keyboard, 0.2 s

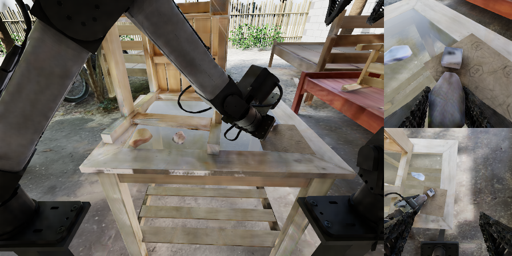R 353 -5 449, -1 89 45, 100 1 0, 94. L 205 280 452, 56 61 57, 69 5 -73, 48. Camera 304, -1 52 85, 100 1 0

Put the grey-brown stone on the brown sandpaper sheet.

L> x4
